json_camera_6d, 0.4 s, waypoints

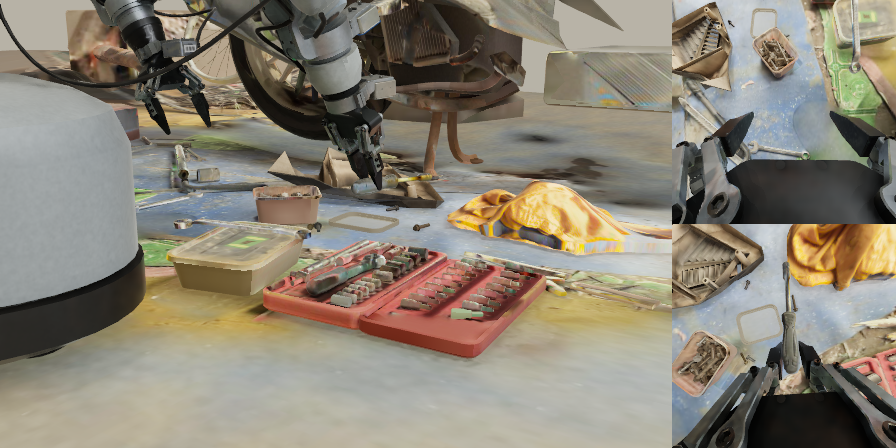R 53 -61 1088, 30 80 52, 69 19 -70, 23. L -240 -154 1229, 44 90 -1, -49 23 -84, 100. Camera 313, 0 -97 -26
{"right": {"position": [0.053, -0.061, 1.088], "rotation": [0.660, -0.566, 0.494, 0.689, 0.192, -0.699], "gripper": 0.023}, "left": {"position": [-0.240, -0.154, 1.229], "rotation": [0.755, -0.373, -0.539, -0.489, 0.226, -0.842], "gripper": 0.100}}

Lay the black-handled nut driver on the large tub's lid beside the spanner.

{"right": {"position": [0.016, -0.053, 1.045], "rotation": [0.340, -0.626, 0.702, 0.927, 0.097, -0.363], "gripper": 0.000}, "left": {"position": [-0.240, -0.154, 1.229], "rotation": [0.755, -0.374, -0.539, -0.490, 0.226, -0.842], "gripper": 0.101}}
